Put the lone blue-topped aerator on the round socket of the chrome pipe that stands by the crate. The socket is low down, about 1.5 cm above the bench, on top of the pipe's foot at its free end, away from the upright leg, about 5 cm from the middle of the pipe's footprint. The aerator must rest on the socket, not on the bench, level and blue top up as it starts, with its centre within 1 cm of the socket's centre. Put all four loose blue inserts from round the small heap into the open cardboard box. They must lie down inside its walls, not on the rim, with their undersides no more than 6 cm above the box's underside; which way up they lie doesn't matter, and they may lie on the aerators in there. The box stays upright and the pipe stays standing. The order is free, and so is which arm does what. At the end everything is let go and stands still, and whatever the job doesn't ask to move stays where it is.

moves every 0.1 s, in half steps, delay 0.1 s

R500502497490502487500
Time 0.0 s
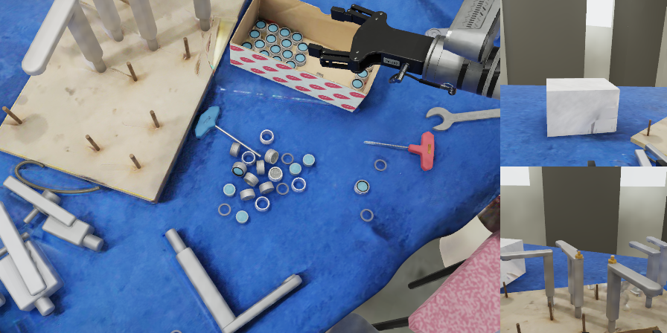C569 R523634353416527546548500588063e612646285 L409635236451527583585496552063e485652160

R499504494481504472500
R493502489483504466493
R491504485480506467493
R489506479479506468493
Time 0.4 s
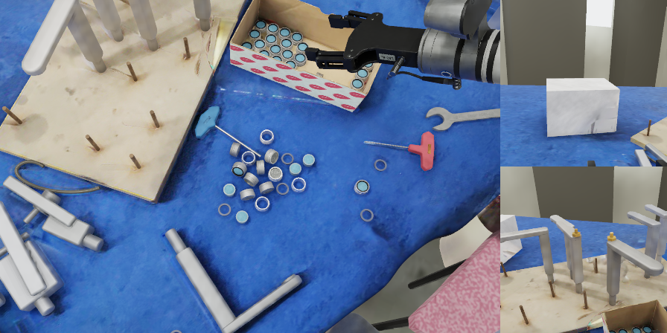C569 R522636351426551543553507584058e611635301 L409635236451527583585496552063e485652160

R487506474480508471500
R485510468478512473495
R480514461477512474500
R475516455477514477494
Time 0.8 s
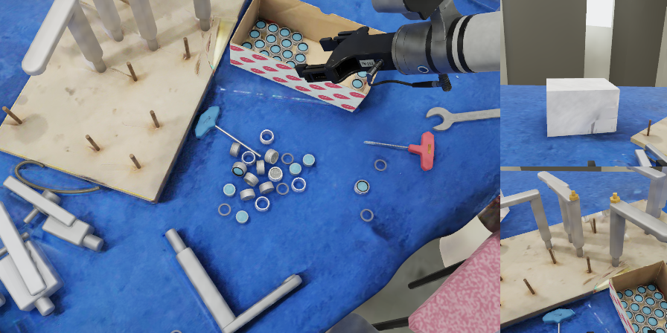C569 R519639343441572537563512577052e600619317 L409635236451527583585496552063e485652160

R472520448479516478500
R469522445479516481495
R468524444478518483500e426446516
R467528441478520483495e431446510
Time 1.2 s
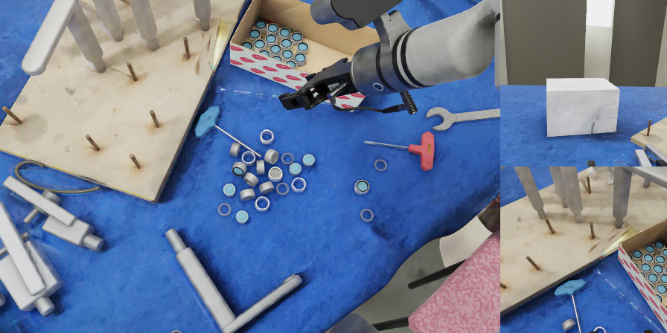C569 R513646332458586530576515564046e582609323 L409635236451527583585496552063e485652160

R469524445482520484500
R468526444482522484494
R467530441481524485500
R469532440483524486494e438474484
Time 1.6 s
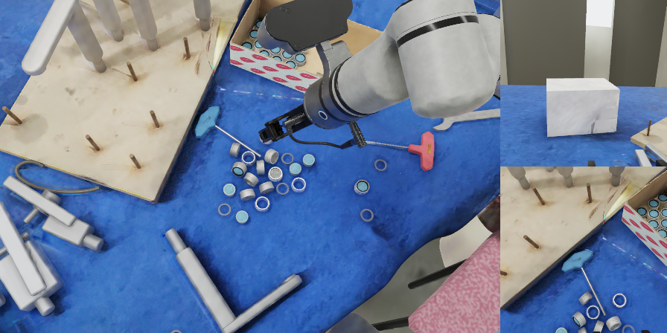C569 R507652321474594523588513546040e567603322 L409635236451527583585496552063e485652160

R470534441484526488500e445470482
R468528444487526490500
R470532441486528489500
R470534441487528490500
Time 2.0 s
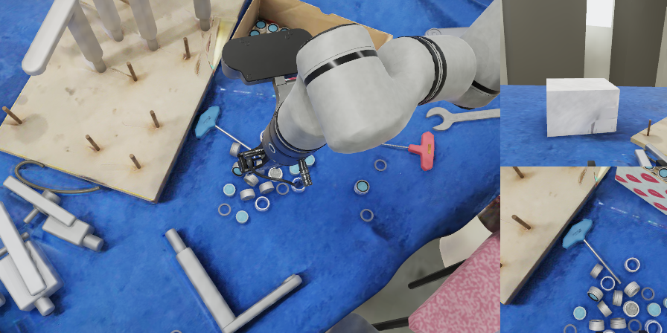C569 R501659309487598516597509524036e555600317 L409635236451527583585496552063e485652160

R474532449490526490500e452488470
R483520464495516493500e472480483
R484512472495518496500
R485516473494524495500
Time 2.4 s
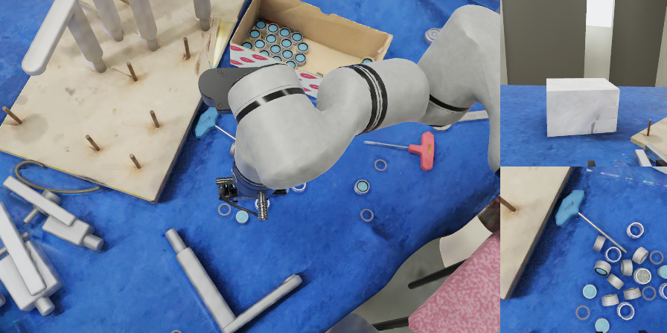C569 R498664301495599513600505506036e546599312 L409635236451527583585496552063e485652160

R485516473494520495500
R492510484497510498500
R494508488498514499500
R493508487500520497500e487486490
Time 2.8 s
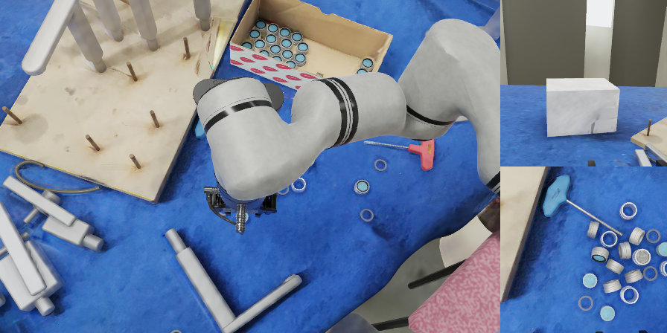C569 R496666298498599510600502492036e542599309 L409635236451527583585496552063e485652160

R493508487498518496500e486482489
R491504488498514499500
R495506491498520499500
R493508487498526499500
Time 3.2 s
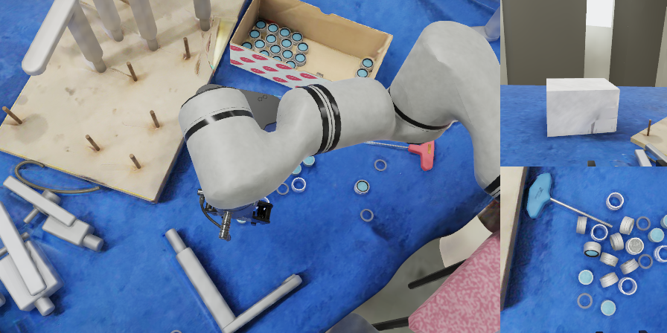C569 R495668295502600509598500478036e540598307 L409635236451527583585496552063e485652160

R493506489500524500500
R495504493500510500500
hold
hold
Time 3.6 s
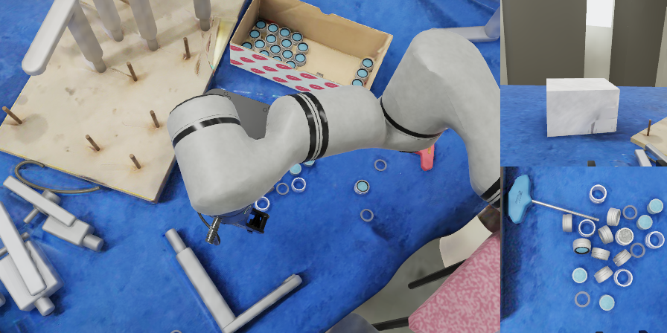C569 R494668294503600508595500468036e539599306 L409635236451527583585496552063e485652160

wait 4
R502520514
R505538527
R510554533
R506560531
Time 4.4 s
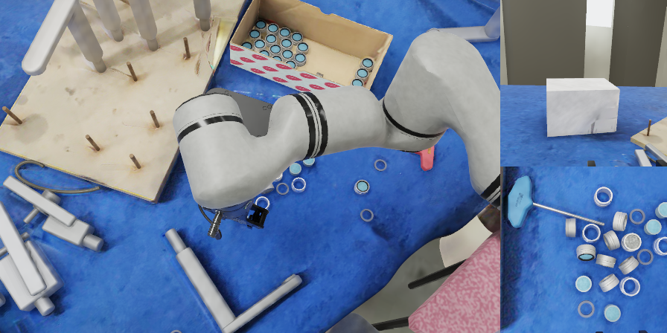C569 R494675298503600509595500469036e540601307 L409635236451527583585496552063e485652160

R505538517
R503526505
R500530503
R502526501
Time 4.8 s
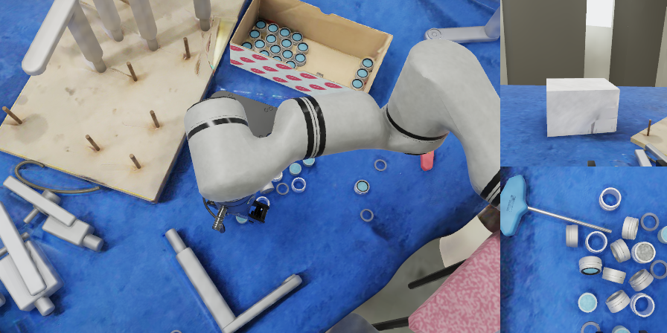C569 R495682301503600509595500468036e542605308 L409635236451527583585496552063e485652160

R503514500
R503504500500502500464
R502502501500502500464
R500500500500500500478
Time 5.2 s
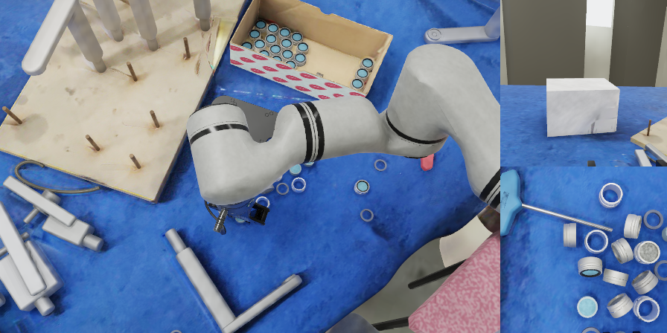C569 R495684301503600508595500467021e542607308 L409635236451527583585496552063e485652160

R500500500500500500480
R500500500500500500480
R500500500500500500480
R502486501
R502472501
R502456501
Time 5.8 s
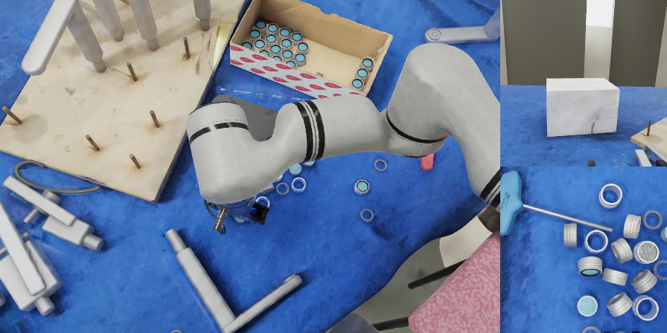C569 R495681301503600508595500467021e542605308 L409635236451527583585496552063e485652160

R500446500
R500464500
R502488501
hold
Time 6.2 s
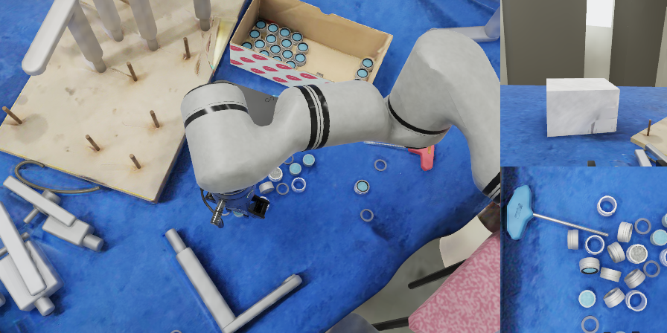C569 R494675301503600508595500468021e542601308 L409635236451527583585496552063e485652160

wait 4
R511486519
R521472535503500500490
R529472551506502499490
R531480555504500498490
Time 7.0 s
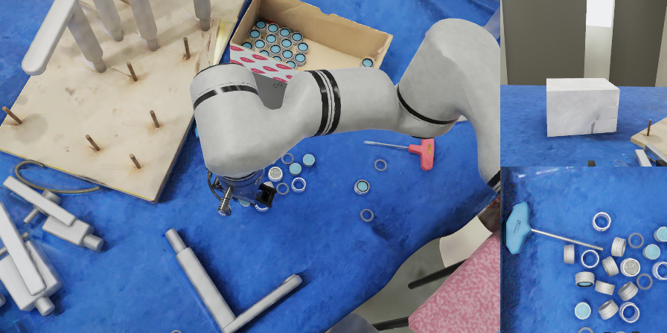C569 R498670307503599510595500468021e545599311 L409635236451527583585496552063e485652160

R533484559505500497490
R533486559506502499490
R534488560506502499490
R536488561
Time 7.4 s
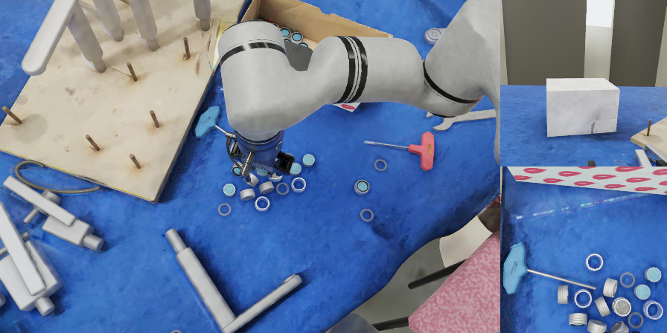C569 R505668319504599514595500468021e551597315 L409635236451527583585496552063e485652160

R534488560504502498490
R534488560507502498490
R534488560507502498490
R536490561
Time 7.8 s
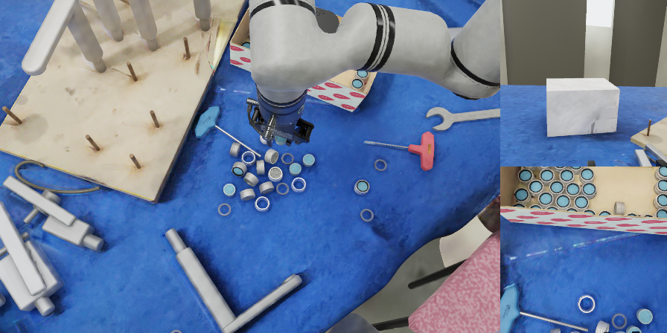C569 R512665330506598517595500468021e558595319 L409635236451527583585496552063e485652160

R534490563504502498490
R533490562506502499490
R531490560506502499490
R533490562506502499490
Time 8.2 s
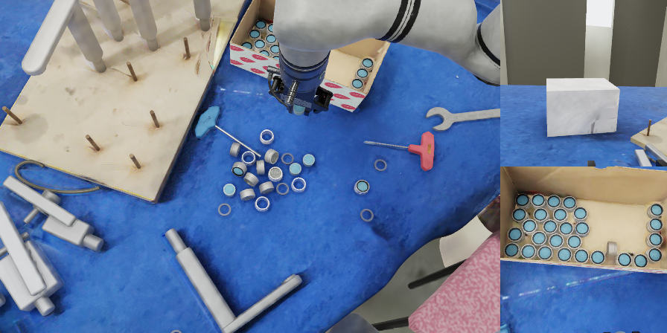C569 R519663343507598520595499468021e564593321 L409635236451527583585496552063e485652160

R533488562506502499490
R536488561507502498490
R532490556506502499490
R526492548504502501490
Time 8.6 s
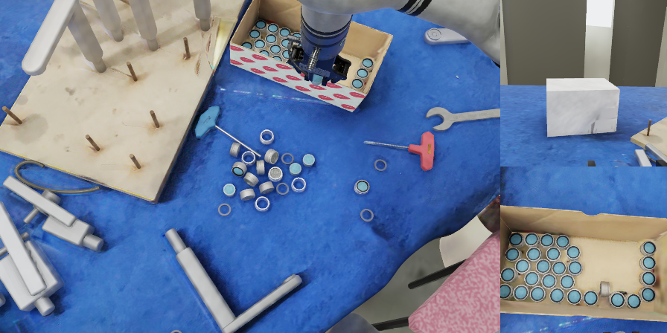C569 R526661354508597523595500468021e568591323 L409635236451527583585496552063e485652160

R520494539
R511496521
R509496517503502500490
R510496520
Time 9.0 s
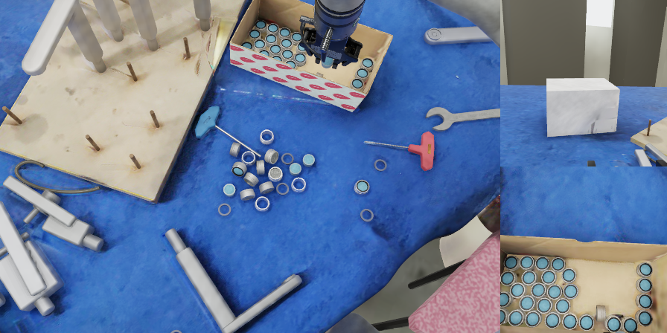C569 R529660360508597525594500467021e570590323 L409635236451527583585496552063e485652160

R511498521
R509498517501500498490
R508498516
R503496515
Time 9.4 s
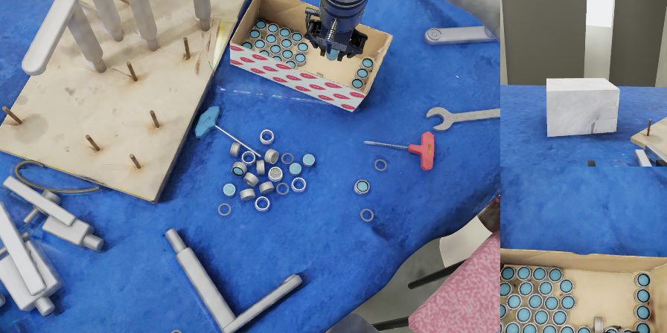C569 R531660363509596525594499467021e571590323 L409635236451527583585496552063e485652160

R506496515503500500490
R504498514
R503500510
R502500504
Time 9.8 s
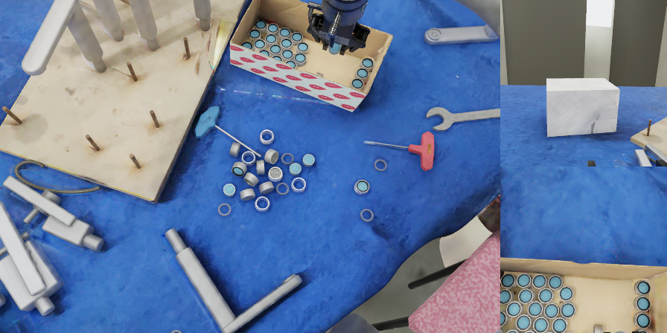C569 R532659365509596526594500467021e571590323 L409635236451527583585496552063e485652160

hold
hold
R495520516507500498490
R492540529512502497490
R490554533514500496490
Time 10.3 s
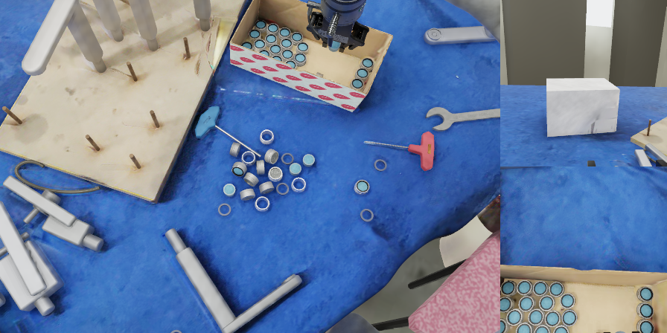C569 R531663369511595531594500466021e570591323 L409635236451527583585496552063e485652160

R491556534515500494490
R492536519508500496490
R496532515504498498490
R497534523
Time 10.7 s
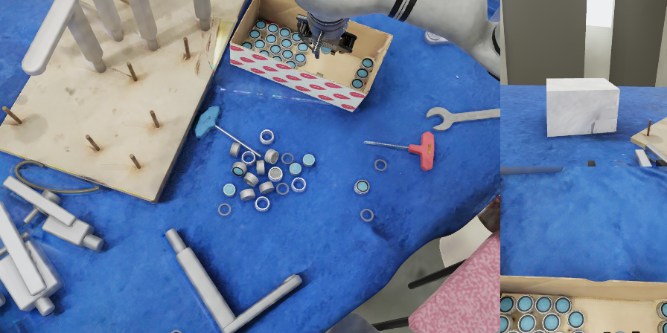C569 R530671374513592538594500466021e567597323 L409635236451527583585496552063e485652160

R498536519504500498490
R497522510
R498520506
R503520510
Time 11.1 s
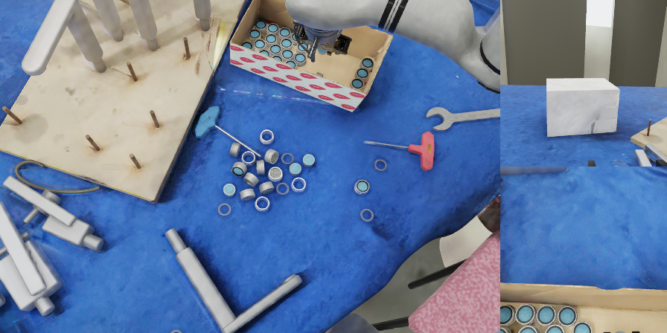C569 R530676377514591539594500466021e566599322 L409635236451527583585496552063e485652160

R504520508
R503516505
R502514504
R502514507
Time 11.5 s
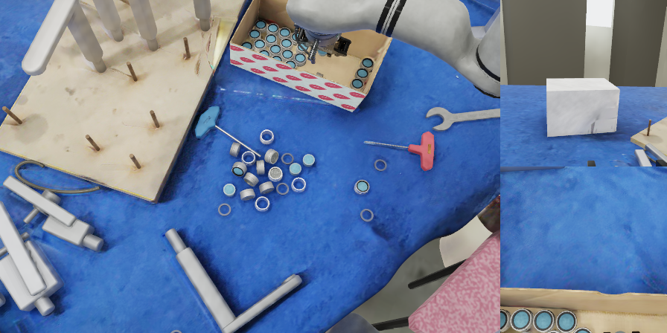C569 R531679378514591539594500466021e566601322 L409635236451527583585496552063e485652160

R502516507
R502512504
R500506503500500500514
R499502502500500500508
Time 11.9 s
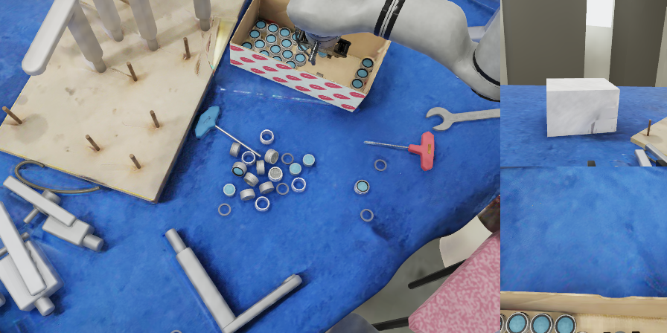C569 R531682379514591539594500466022e565602322 L409635236451527583585496552063e485652160

R499502502500500500506
hold
hold
hold
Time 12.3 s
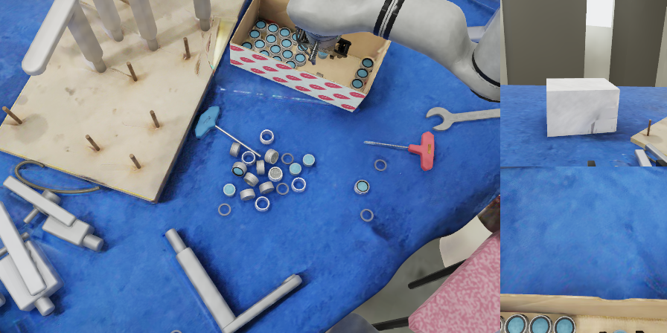C569 R531682379514591539594500466029e565601322 L409635236451527583585496552063e485652160

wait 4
R496472486
R493444474
R487422459496506505500
R485416448492512507500
R485430445491514508505
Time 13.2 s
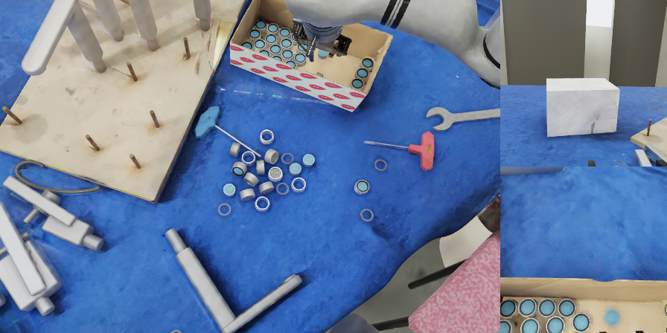C569 R528668371513592536592502462029e566596322 L409635236451527583585496552063e485652160

R486450443491514508505
R491468437489514507500
R489478433489514507500
R490494431491514505500
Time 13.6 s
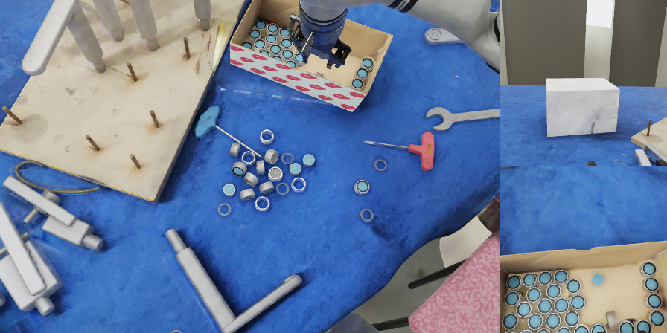C569 R525661358511595528587504451034e566592322 L409635236451527583585496552063e485652160

R489504430491514505500
R490514429488514506500
R492520430488514506500
R493526431489514504500
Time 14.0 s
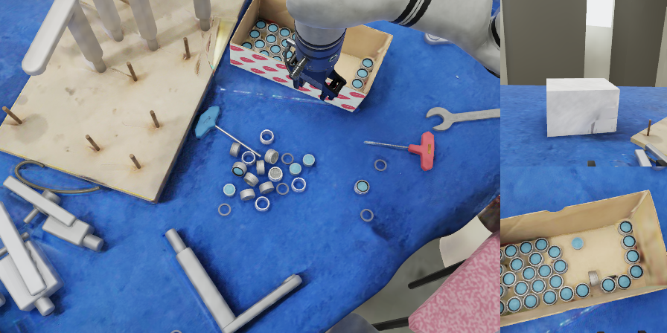C569 R523662344509598520580505441034e565594322 L409635236451527583585496552063e485652160

R492528433489514504500
R497518459493508502500
R499516466493506502500
R498518460493510502500
